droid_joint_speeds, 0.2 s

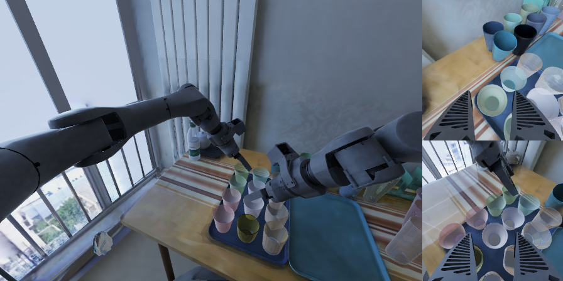R joints 4 -87 -81 -154 127 -36 -56, 283 -132 145, 52 24 -82, 42 -91 -1, 88. L joints -6 20 76 -74 -54 58 -26, 495 -111 116, 25 -52 -82, -91 -42 -1, 88. Base. Camera -118 26 580, 87 1 -50, 0 -100 0

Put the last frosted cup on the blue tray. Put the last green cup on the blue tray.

[-0.01, -0.11, 0.16, -0.09, 0.13, -0.04, -0.05, 0.27, -0.11, 0.12, -0.08, -0.19, -0.09, 0.17, -0.01, 0.26, 0.000, 0.000, 0.00]
